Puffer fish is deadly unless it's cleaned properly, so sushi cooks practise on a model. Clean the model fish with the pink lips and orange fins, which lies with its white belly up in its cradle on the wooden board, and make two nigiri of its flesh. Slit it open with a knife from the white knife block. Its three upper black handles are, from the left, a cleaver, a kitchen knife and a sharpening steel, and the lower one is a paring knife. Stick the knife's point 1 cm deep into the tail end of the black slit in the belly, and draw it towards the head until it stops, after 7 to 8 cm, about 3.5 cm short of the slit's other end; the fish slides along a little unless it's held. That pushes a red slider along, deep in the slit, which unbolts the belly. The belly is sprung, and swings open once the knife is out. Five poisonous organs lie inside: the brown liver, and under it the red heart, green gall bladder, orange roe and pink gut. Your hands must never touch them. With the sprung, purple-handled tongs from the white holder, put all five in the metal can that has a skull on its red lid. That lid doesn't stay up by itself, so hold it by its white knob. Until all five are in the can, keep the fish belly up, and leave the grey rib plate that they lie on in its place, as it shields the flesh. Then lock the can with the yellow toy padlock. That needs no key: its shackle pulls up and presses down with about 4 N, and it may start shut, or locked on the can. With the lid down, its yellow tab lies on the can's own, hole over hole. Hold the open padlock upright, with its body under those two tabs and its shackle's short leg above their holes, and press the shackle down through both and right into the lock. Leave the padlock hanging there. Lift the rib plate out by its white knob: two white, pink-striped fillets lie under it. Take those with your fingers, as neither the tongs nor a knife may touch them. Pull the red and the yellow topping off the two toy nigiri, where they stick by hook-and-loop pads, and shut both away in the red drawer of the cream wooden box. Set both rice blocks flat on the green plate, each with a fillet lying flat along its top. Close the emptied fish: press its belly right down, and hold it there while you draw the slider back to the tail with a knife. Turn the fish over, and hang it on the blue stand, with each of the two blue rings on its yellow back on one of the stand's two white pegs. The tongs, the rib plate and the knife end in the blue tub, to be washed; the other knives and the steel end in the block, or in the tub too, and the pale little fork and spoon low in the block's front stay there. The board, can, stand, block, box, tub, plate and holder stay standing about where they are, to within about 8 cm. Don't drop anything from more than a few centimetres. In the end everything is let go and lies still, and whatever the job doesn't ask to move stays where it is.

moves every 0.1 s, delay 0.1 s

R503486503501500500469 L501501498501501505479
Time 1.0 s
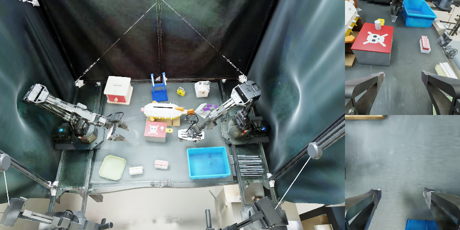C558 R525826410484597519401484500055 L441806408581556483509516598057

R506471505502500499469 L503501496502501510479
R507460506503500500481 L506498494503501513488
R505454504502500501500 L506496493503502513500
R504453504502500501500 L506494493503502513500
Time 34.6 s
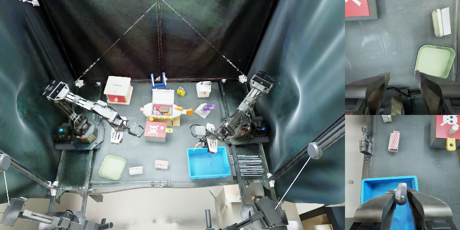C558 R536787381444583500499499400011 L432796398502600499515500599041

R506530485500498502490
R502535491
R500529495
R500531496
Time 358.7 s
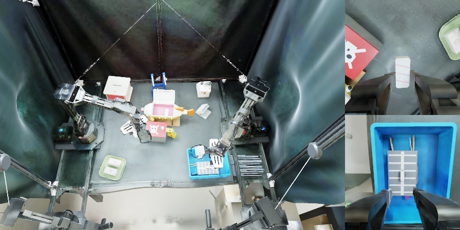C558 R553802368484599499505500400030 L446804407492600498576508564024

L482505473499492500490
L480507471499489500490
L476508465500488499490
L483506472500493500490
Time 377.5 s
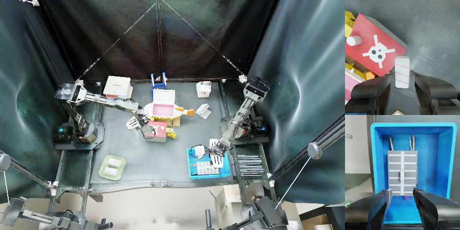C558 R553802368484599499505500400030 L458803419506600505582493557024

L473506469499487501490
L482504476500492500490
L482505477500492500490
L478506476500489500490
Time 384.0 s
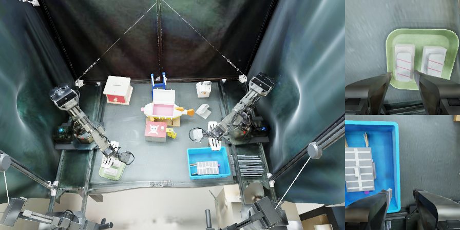C558 R553794397489598518504518402030 L417823379499600506525494597037

R500491544509502498500 L509471512498501497500
R500491544509502498500 L512473518499500496500
R501491543509502498500 L516477525499500495500
R501491543508502498500 L518482531499500495500
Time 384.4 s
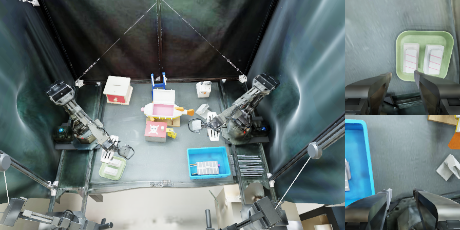C558 R553790411490596527503528404030 L420814384503600504526495596037

R502492542508502497500 L519484536498500494500
R501494530506502498500 L512491527499499496500
R502495530507502498500 L511492527500500497500
R502494534508501497500 L512492530500501497500
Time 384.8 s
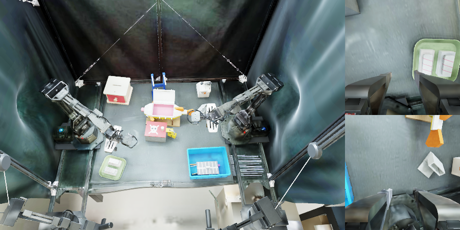C558 R553787422492594534503535406030 L426809394510600501526497596037

R501492540508502497500 L516489537499499495500
R502495530506502498500 L511493527499499497500
R502494530506502498500 L511493526499499497463
R502494534507501497500 L512492528499500497463
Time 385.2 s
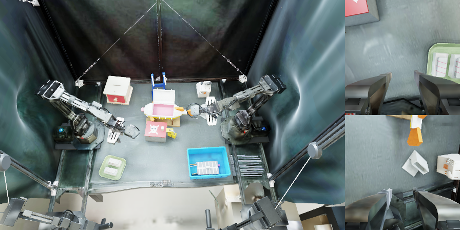C558 R553784433494591541503541409030 L430805404515599500526497596024

R502492540508502497500 L516489536498499495477
R502495530506502498500 L514491527498499496500
R502496529506502499500 L516489525498499495500
R501495533506501498500 L518487528498500495500
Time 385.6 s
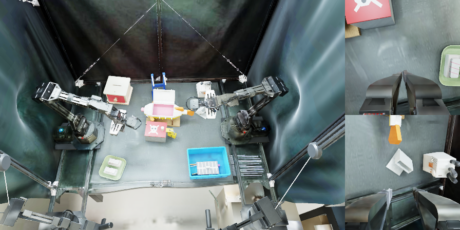C558 R553781444495588548503548412030 L434803415519598498526497596000

R502494540507502498500 L521485535498499494500
R503497530506502498500 L516489526498499496500
R504498530505502498500 L517489525498499495500
R504500533505501498500 L518489528498500495500
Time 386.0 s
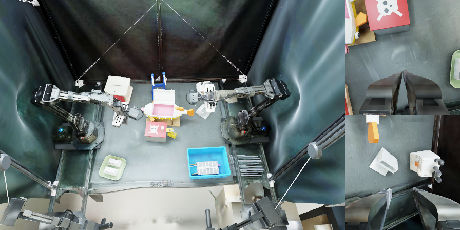C558 R553779455497585553503553415030 L439799425524597496526498596000

R506500540505502498500 L521488536498499494500
R505501530503502499500 L516491528498499496500
R506504529502501499500 L517490527498499496500
R507507531 L519489530498500495500
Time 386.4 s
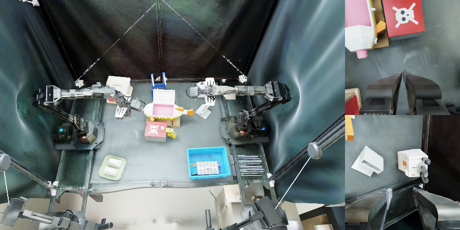C558 R554779466498583556502557418030 L443795435530595494526498597000

R509508538502501499500 L520487536498500494500
R508507528 L516491528498499496500
R508509526 L516491527498499496500
R507512528 L519489530497500495500
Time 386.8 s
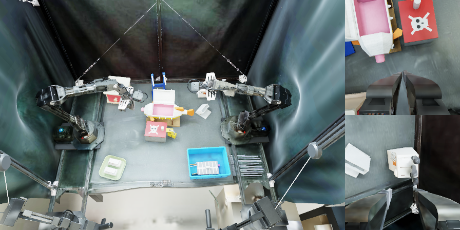C558 R556780477498581558503558419030 L448792445535593492526498597000

R509514534 L520488538497500494500
R507512525 L515490529498499495500
R504515517 L516491528498499495500
R501519514 L518490530498501495500
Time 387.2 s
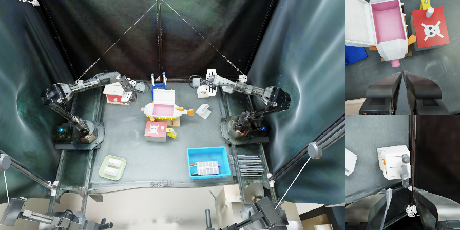C558 R559783487498581559502559419030 L453789456540591490526499597000

R501523515 L519488538497500494500
R502518512 L515491529498500495500
R502512506 L516490529498499495500
R502506502 L518489531497500495500
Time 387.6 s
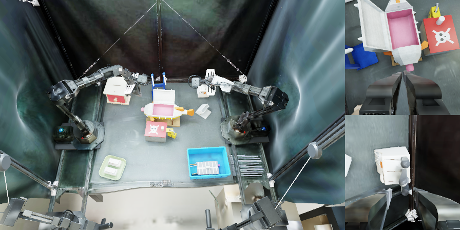C558 R559788490498581558501558419030 L458786466545589488526500597000

R502504501 L519487536497500494500
R502505501 L515490529498500495500
R502504501 L514491524499500495500
R503504501 L513492520499501495500
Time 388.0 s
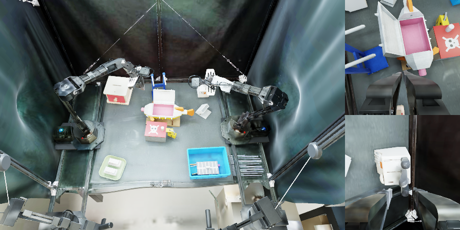C558 R559788491498581558502558419030 L463783476549586486525501597000

R503504501 L512492520499501496500
R503504501 L511491518499500496500
R502505500 L509493515499500497500
R502504500 L508494512499501497500
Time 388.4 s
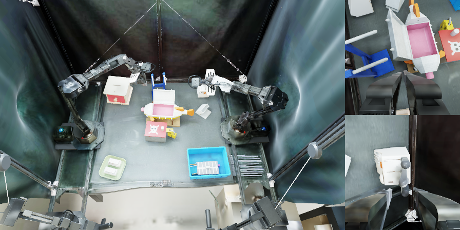C558 R559788491498581558502558419030 L465781482551585485525501597000

R503505500 L507495510499501497500
R502504500 L507495508
R502505500 L507494508
R502504501 L506494507
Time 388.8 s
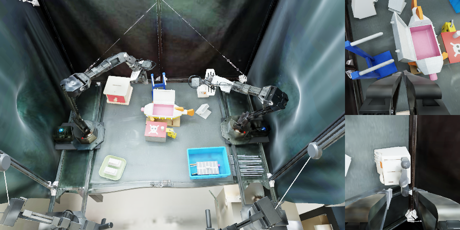C558 R559788491498581558502558419030 L466781484552584484526502597000

R503504501 L506495507500500497500
R502504500 L505495508
R502503500 L505496506
R502504500 L504496504
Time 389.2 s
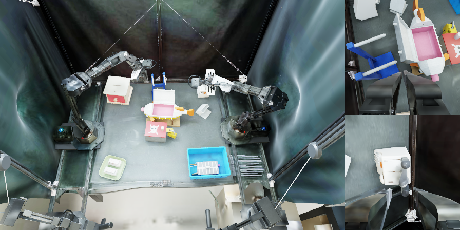C558 R559788491498581558502558419030 L467780486553583484525502597000

R502504500 L504497503
R502504501 L504496503
R502504500 L504497503
R502505500 L504497503
R502504501 L504496503
R502504500 L504495503
R502504500 L503496502
R502505500 L504497502
R502504500 L504497502
R502504500 L504497503
R502504500 L503497502
R502504500 L503496503
R502504501 L504496502
R502504500 L504496502
R502504500 L503496502
R502504500 L503496502
R502504500 L504497502
R502504500 L503496502
R502504500 L504496502
R503504500 L504497502
R502504501 L504496502
R502504500 L504497502
R502504500 L503497502
R503510504 L504497502
R503516509 L504496502
R504520512 L504497502
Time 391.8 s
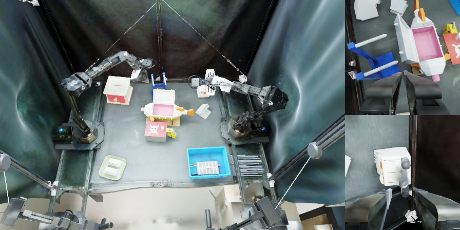C558 R559790492498581558502558419030 L467780486553583484525502597000

R503520512 L504496503
R502519511 L504497503
R502518511 L503496503
R502518510 L503497502
